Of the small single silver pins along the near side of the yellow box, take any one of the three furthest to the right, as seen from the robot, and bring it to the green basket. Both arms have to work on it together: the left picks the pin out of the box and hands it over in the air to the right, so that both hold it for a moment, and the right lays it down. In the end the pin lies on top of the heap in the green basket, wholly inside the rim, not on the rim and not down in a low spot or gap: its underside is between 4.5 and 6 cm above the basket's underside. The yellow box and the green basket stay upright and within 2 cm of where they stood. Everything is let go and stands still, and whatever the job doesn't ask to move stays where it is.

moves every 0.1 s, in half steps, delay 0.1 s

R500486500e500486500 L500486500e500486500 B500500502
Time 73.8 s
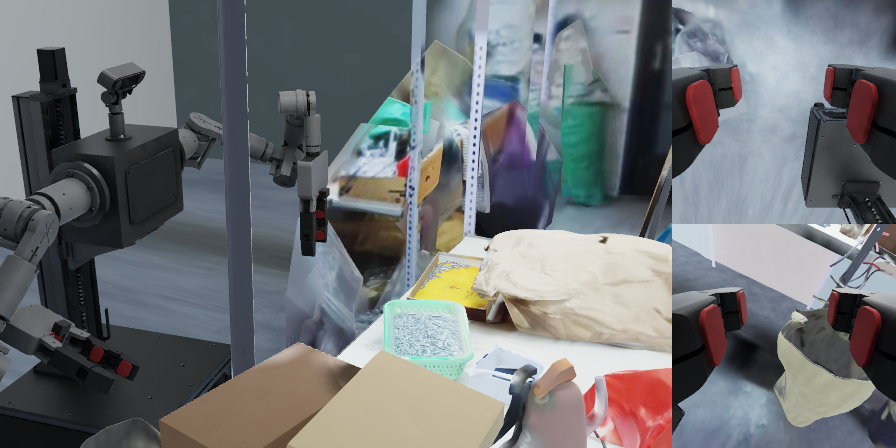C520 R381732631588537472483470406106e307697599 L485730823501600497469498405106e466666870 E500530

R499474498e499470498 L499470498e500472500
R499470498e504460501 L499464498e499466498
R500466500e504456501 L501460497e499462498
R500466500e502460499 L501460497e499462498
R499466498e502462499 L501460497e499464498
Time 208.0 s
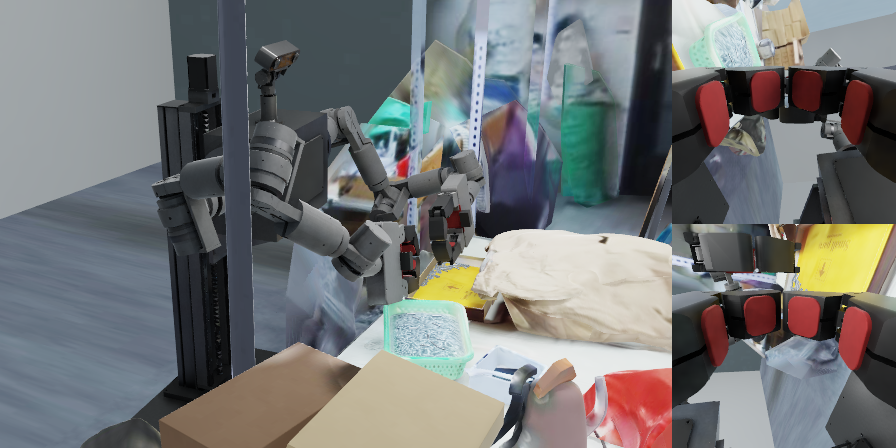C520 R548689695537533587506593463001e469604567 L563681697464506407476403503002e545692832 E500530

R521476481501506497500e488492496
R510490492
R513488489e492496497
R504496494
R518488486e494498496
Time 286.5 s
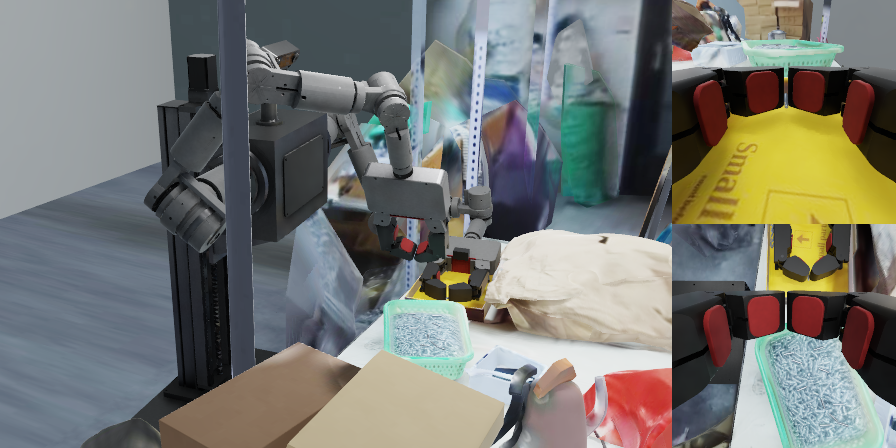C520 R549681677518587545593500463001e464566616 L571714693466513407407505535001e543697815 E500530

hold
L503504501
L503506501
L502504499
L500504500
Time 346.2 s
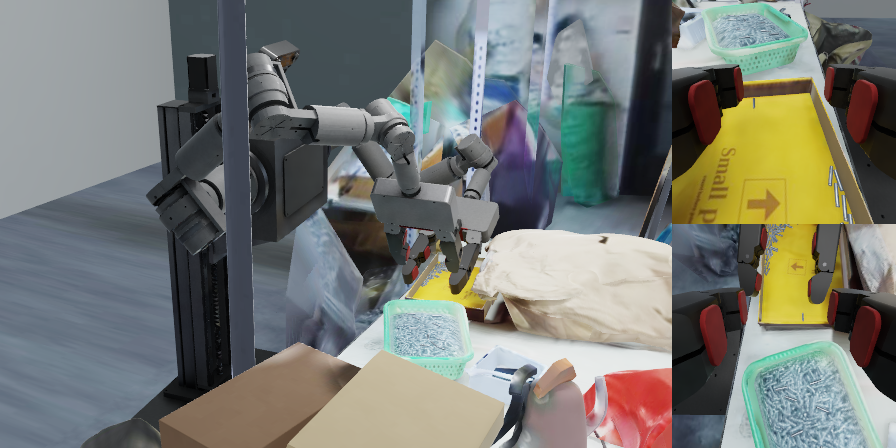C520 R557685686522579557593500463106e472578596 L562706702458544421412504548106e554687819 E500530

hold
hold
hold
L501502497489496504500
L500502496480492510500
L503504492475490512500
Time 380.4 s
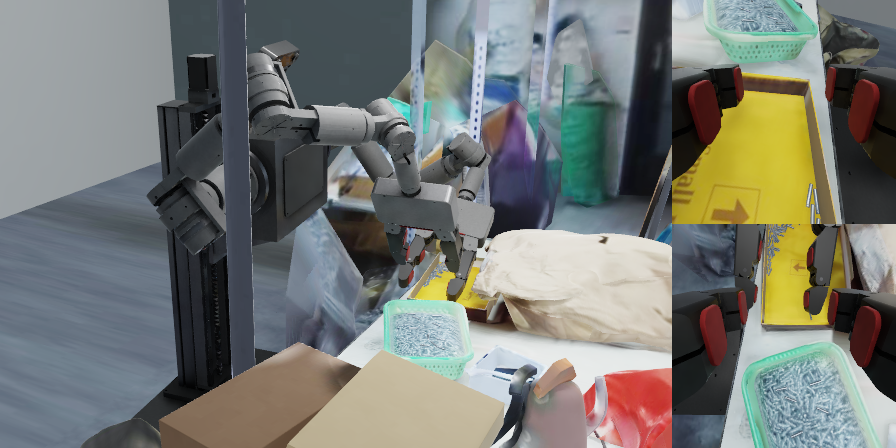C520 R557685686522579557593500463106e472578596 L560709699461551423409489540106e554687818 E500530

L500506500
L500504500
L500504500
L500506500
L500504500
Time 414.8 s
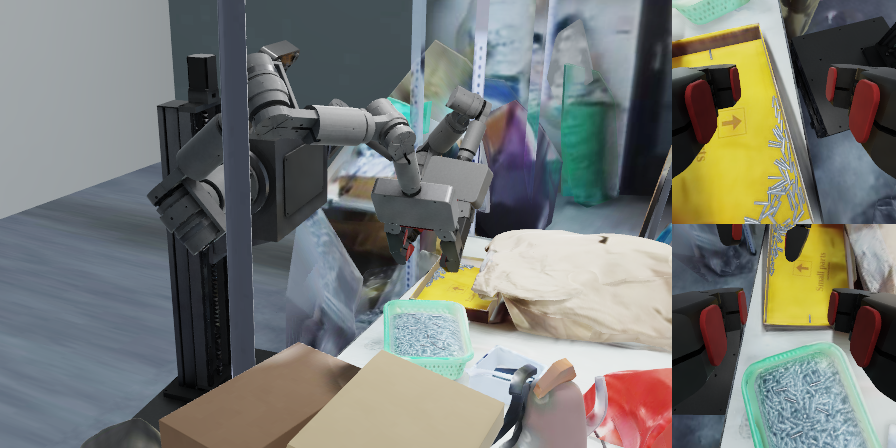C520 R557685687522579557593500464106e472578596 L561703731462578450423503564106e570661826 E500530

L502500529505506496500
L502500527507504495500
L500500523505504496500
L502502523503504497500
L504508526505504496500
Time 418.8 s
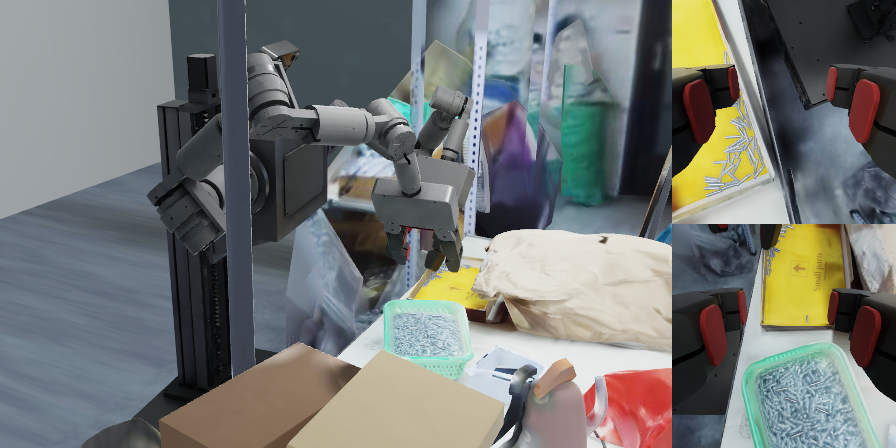C520 R557685687522579557593500464106e472578596 L554712751466586461429504570106e566662838 E500530

hold
Le501494508
Le501494508
hold
hold
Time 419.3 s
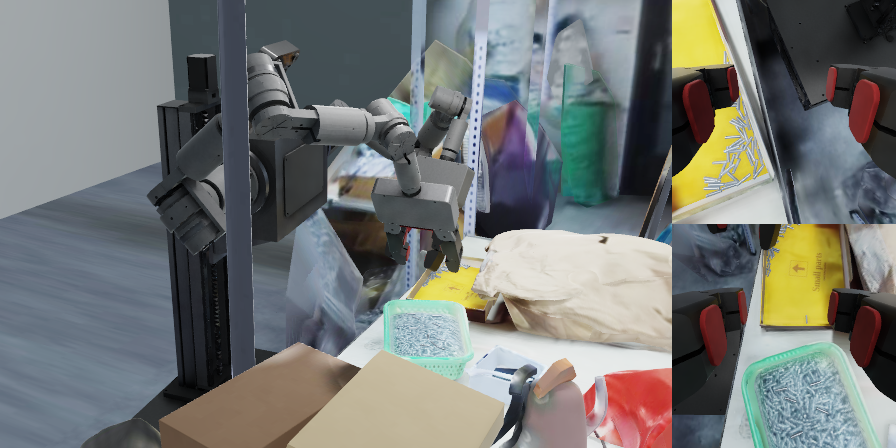C520 R557685687522579557593500464106e472578596 L554712751466585461429504570106e566661839 E500530

hold
L509492496
L515484490
L519482488
L520482486
L517484489
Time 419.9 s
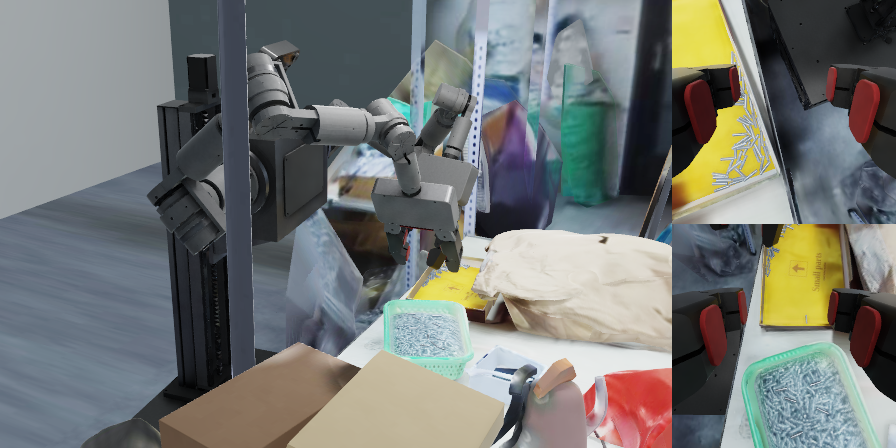C520 R557685687522579557593500464106e472578596 L557709749465585462429502570106e568659836 E500530

L512484487497500503500
L510484481495498504500
L510484477495496504500
L510482477495498504500
L507484480494498502500
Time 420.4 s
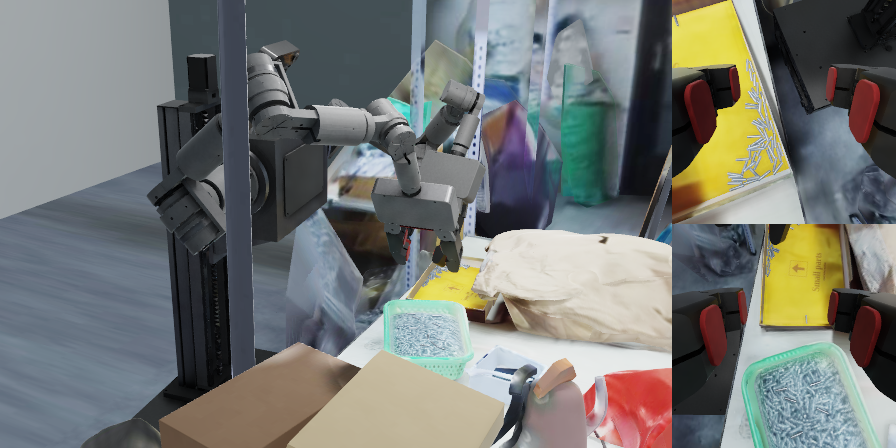C520 R557685687522579557593500464106e472578596 L560705745463583459428502569106e570657834 E500530

L507490478494496502500
L507492474493496505500
L506492472494496507500
L506492472493496505500
L506492476495496504500
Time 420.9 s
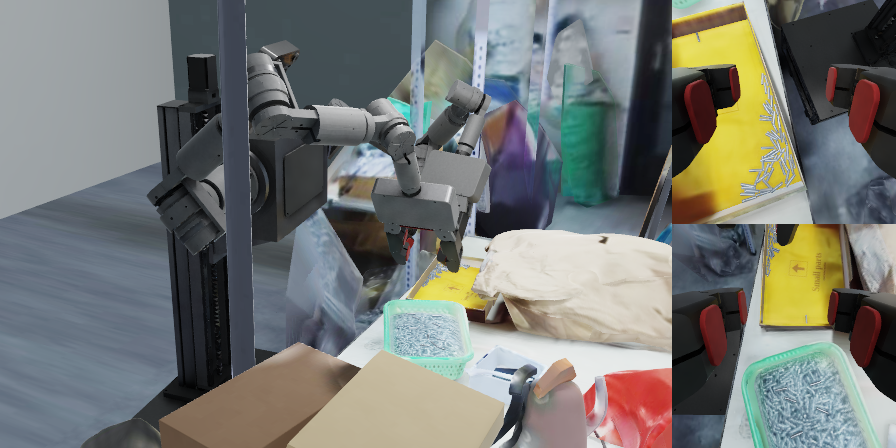C520 R557685687522579557593500464106e472578596 L561703739461579453425503566106e570658832 E500530

L505496474495496504500
L504498471493496505500
L504498471491496505500
L504500471491496505500
L503500475493496505500
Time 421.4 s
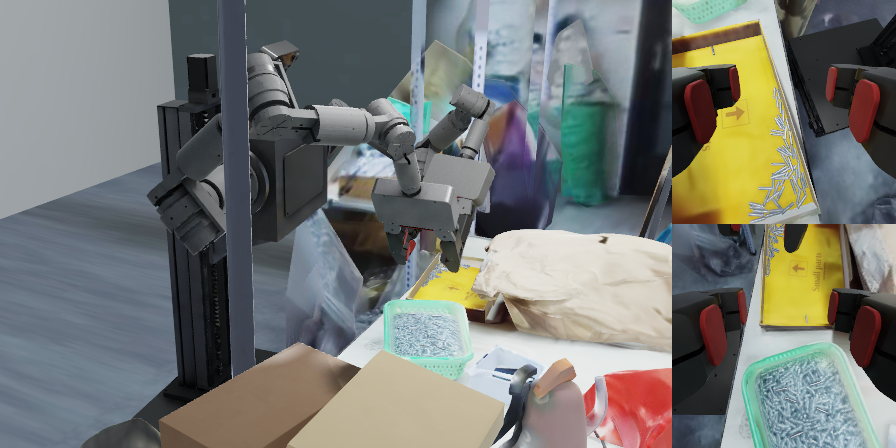C520 R557685687522579557593500464106e472578596 L562702733460575448423503564106e569660830 E500530

L503500473493496505500
L502498471493494505500
L501498470494494507500
L502500471492496507500
L502500476493496505500
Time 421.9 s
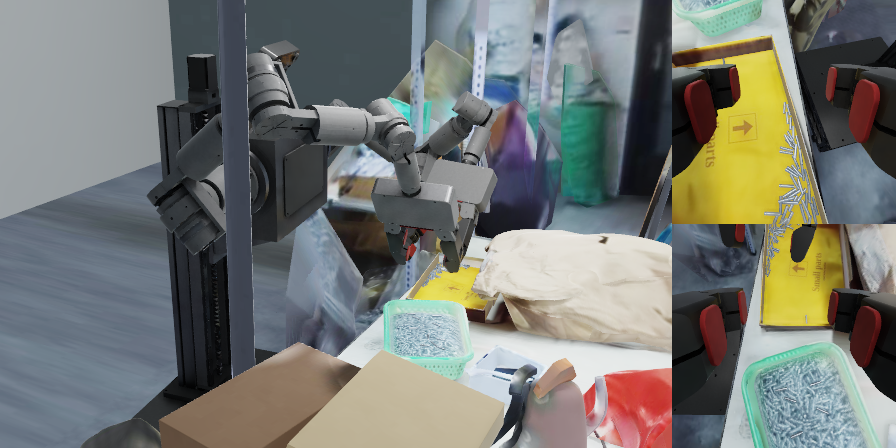C520 R557685687522579557593500464106e472578596 L562702725458569441420502560106e568664829 E500530

L502500476493494505500
L502500471491494505500
L501500470492494507500
L501500470492494507500
L502500476491496505500
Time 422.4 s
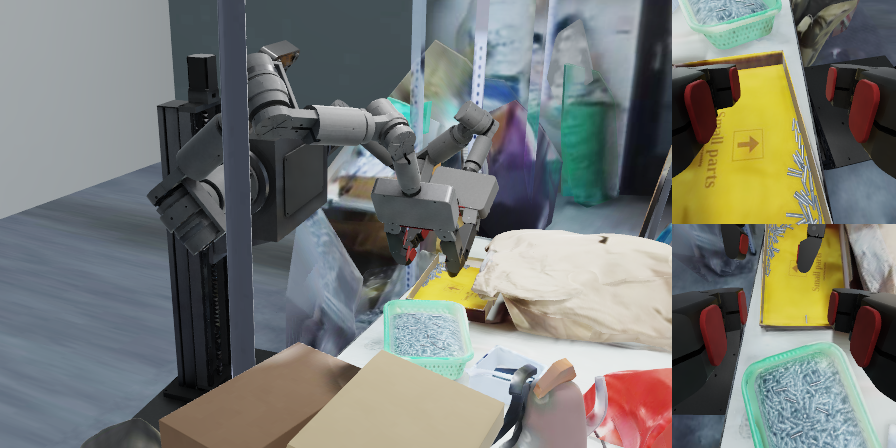C520 R557685687522579557593500464106e472578596 L562702718457563435417501556106e565670828 E500530

L502500476489496506500
L502502471490494508500
L504502471490492508500
L504500471488492509500
L503502480491494505500
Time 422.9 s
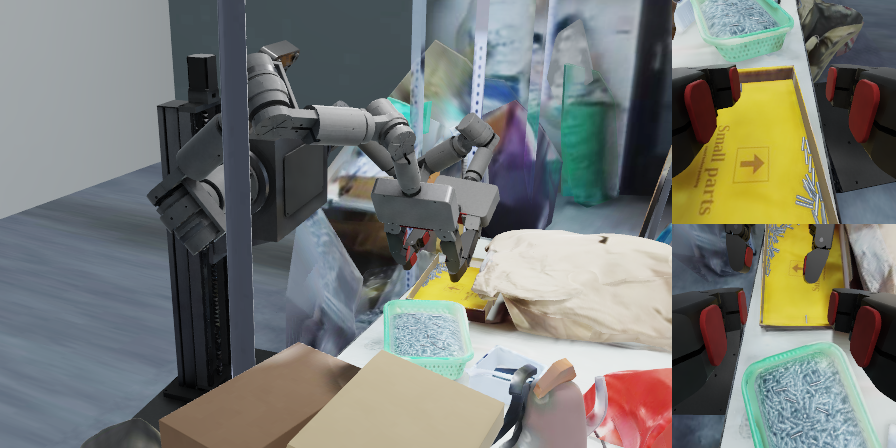C520 R557685687522579557593500464106e472578596 L562702711457553427414500551106e562676828 E500530

L502504478490494508500
L503506475488492509500
L503508473486492509500
L503506475488492509500
L506508476486492509500
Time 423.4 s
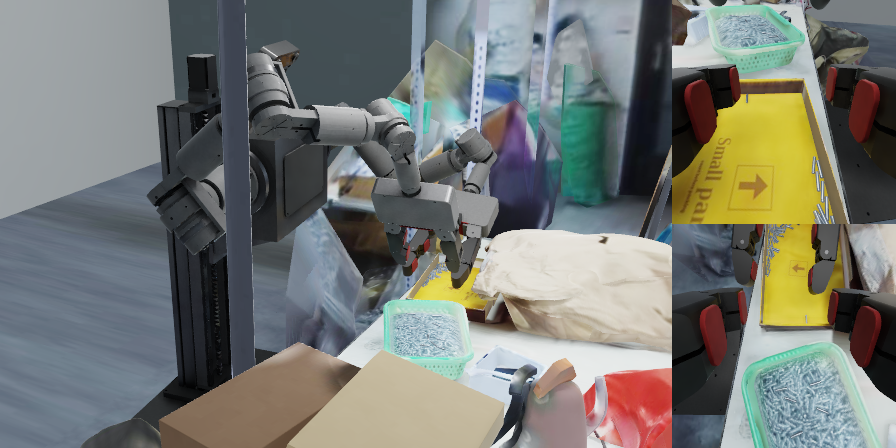C520 R557685687522579557593500464106e472578596 L563704705458543420411498545106e556684828 E500530

L510508475485492510500
L512510474483490513500
L506506483490494508500
L510506486488496507500
L519504482482494509500
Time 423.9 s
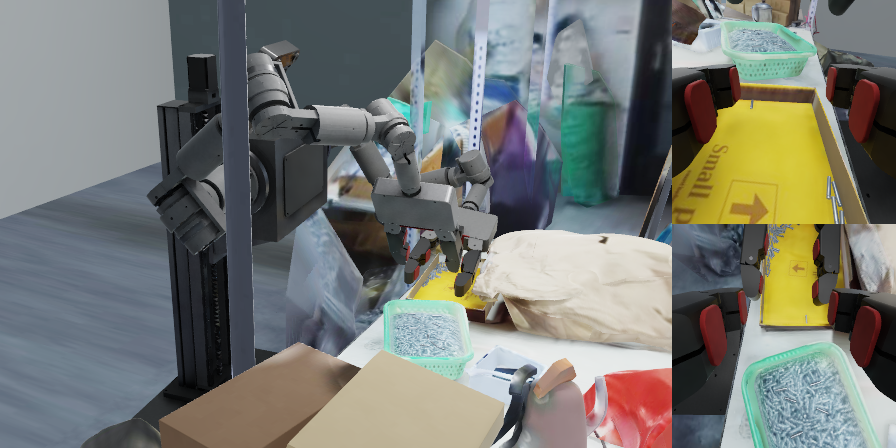C520 R557685687522579557593500464106e472578596 L564705700460528413409496541106e549691827 E500530

L521504481483492511500
L520506484488492507500
L521506483491494504500
L521504483493494503500
L520502486494494502500
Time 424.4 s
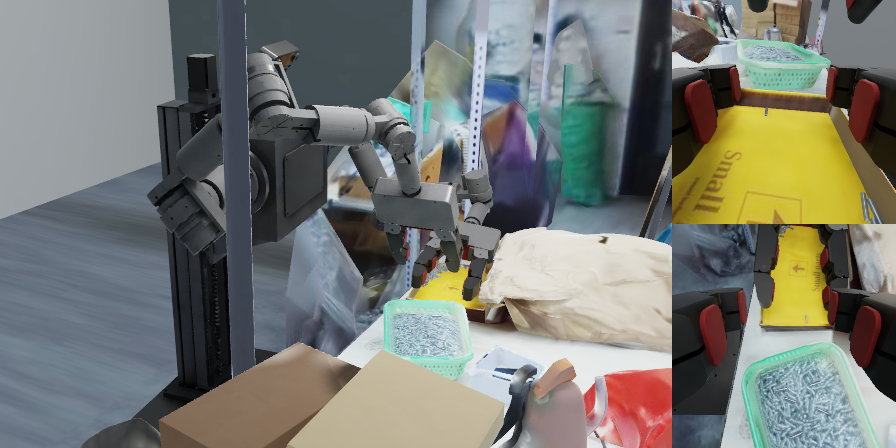C520 R557685687522579557593500464106e472578596 L569708696464516408407495536106e546694823 E500530

L519504488496496500500
L515504490496496500500
L510508492497498497500
L505512496498500494500
L503514497498500494500
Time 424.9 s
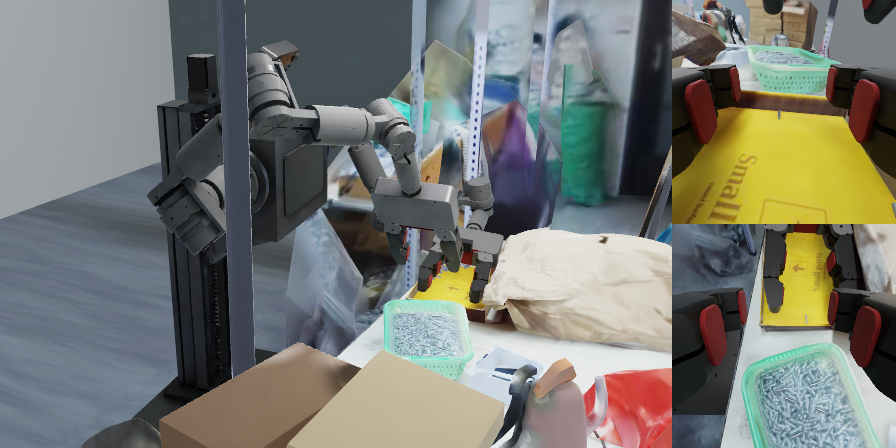C520 R557685687522579557593500464106e472578596 L572709693466513407406497534106e545695821 E500530

L503514497498500494500
L503512497498500494500
L502510499498500494500
L502506499
L502506499
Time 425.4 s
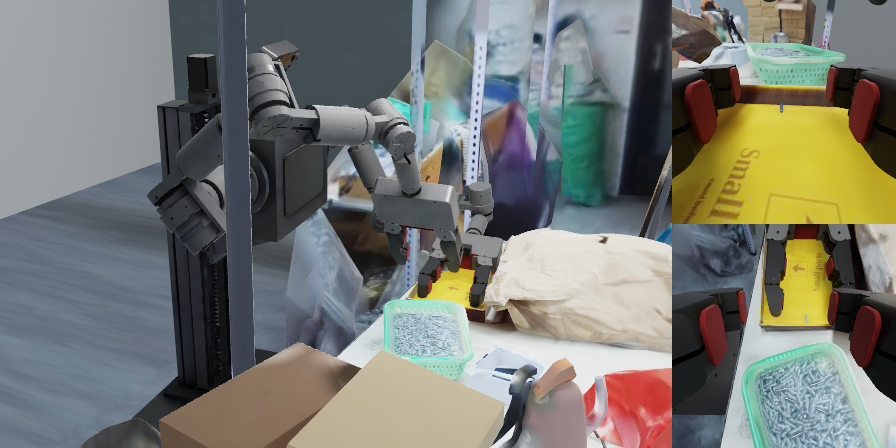C520 R557685687522579557593500464106e472578596 L572711693466513407406502534106e545695820 E500530

L501508497501500497500
L501510497
L504508499499500496500
L504506499
L502506499
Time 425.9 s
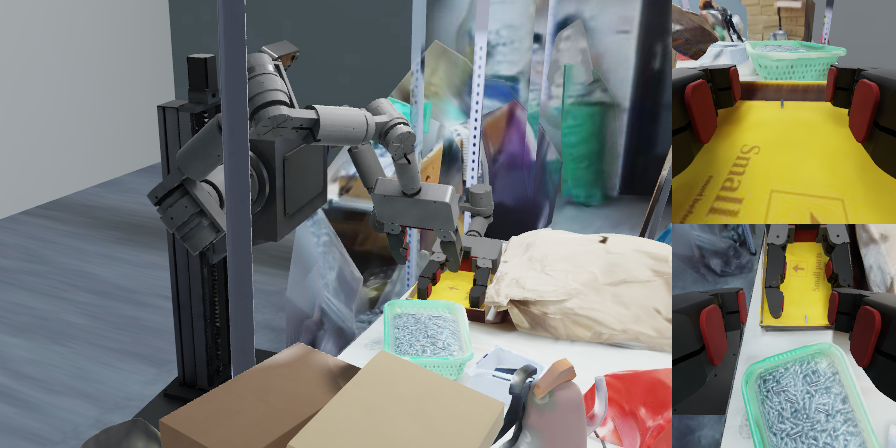C520 R557685687522579557593500464106e472578596 L572713693466513407406504535106e545695820 E500530

L502506499
L502506499
L502506499499500498500
L502504499
L504504499
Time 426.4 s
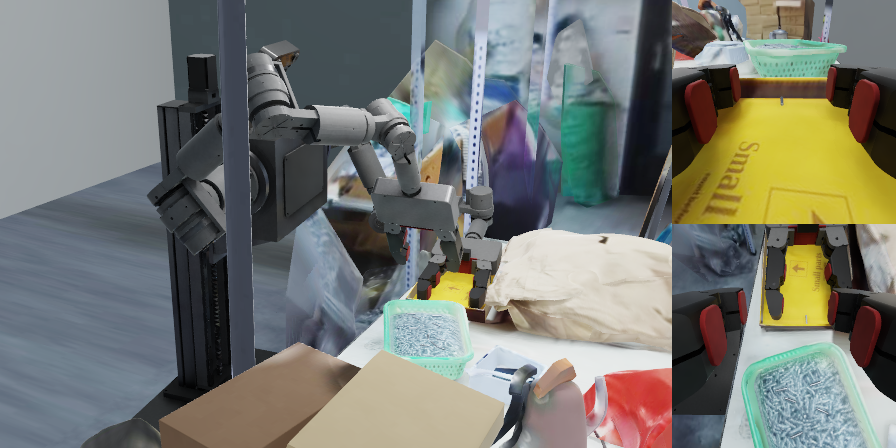C520 R557685687522579557593500464106e472578596 L571714692466513407406505535106e545695819 E500530

L504506499
L502506499
L502506499
L502506499
L502506499
